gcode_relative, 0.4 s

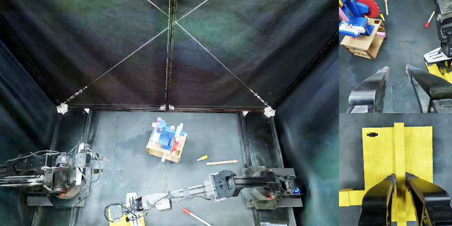R -136 180 27, -18 47 -86, 97 24 -7, 14. L 37 246 271, 9 -83 -54, -99 -5 -9, 26. Camera -214 21 1231, 45 -3 -89, 0 -100 3

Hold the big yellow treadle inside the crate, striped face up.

T1 G91 G1 X68.2 Y-34.4 Z41.6 A13.0 B4.5 C-11.9 S0.0
T2 G91 G1 X-13.8 Y-1.2 Z-56.5 A22.8 B-0.8 C3.5 S43.9
